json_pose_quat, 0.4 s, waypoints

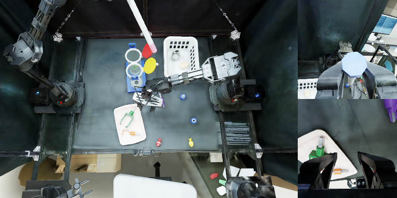R -90 6 63, -23 9 -97, -27 -96 -3, 41. L 139 37 606, -31 -95 -3, -90 28 33, 14. Camera -320 -10 1021, 29 0 -96, -1 -100 0
{"right": {"position": [-0.090, 0.006, 0.063], "rotation": [0.030, -0.983, 0.133, 0.123], "gripper": 0.041}, "left": {"position": [0.139, 0.037, 0.606], "rotation": [0.625, 0.512, -0.501, 0.311], "gripper": 0.014}}

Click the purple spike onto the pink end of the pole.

{"right": {"position": [-0.067, -0.068, 0.073], "rotation": [0.019, -0.996, -0.012, 0.082], "gripper": 0.042}, "left": {"gripper": 0.000}}
